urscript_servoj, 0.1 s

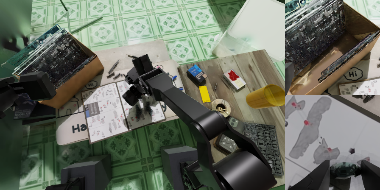R joints 20 107 65 -23 -8 -17, 385 -61 29, 34 28 -90, 64 -77 0, 25. L joints 0 71 74 -45 -1 -1, 352 230 280, 75 2 -66, 2 -100 0, 86. Camera 177 -56 584, 29 -4 -96, -13 -99 0
servoj([0.3549, 1.8695, 1.1370, -0.4008, -0.1474, -0.3032]) # right
rq_move(181) # right
servoj([-0.0049, 1.2307, 1.2987, -0.7875, -0.0188, -0.0212]) # left
rq_move(0) # left

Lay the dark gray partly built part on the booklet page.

servoj([0.3549, 1.8750, 1.1342, -0.3951, -0.1478, -0.3082]) # right
rq_move(196) # right
